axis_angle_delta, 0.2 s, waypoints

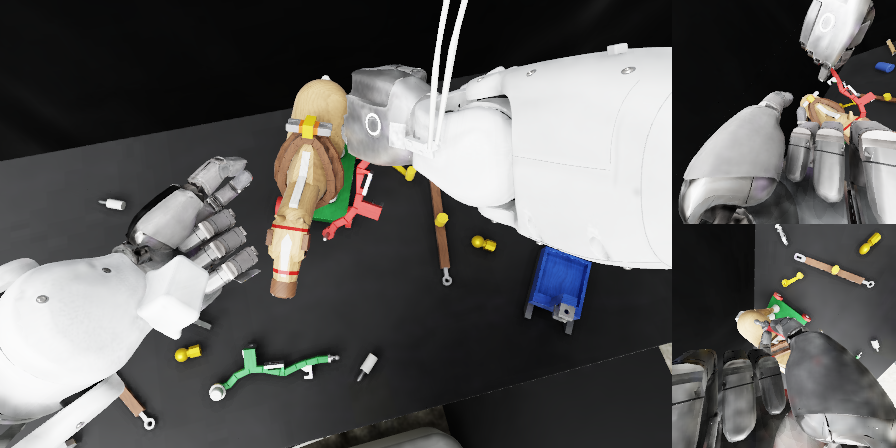R 537 -84 264, 55 -31 -77, -54 -84 -5, 8, tips -36 -92 189, -34 -105 190, -18 -80 94, 2 -81 88, 23 -81 82. L 472 87 343, 60 -80 3, 3 -2 -100, 19, tips -38 85 193, -37 111 193, -17 77 97, 3 78 91, 24 78 85. Camera 265 36 727, 33 -7 -94, -21 -98 0

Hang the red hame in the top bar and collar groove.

right position: 2.1 2.3 1.8; rotation: -0.59 -0.40 0.70 14.3; gripper: 0.0; thumb: 0.0 0.0 0.0
left position: 0.0 0.0 0.0; rotation: -0.42 -0.36 -0.83 0.1; gripper: 2.1; thumb: 0.0 0.1 0.0; little: 0.0 0.0 0.0
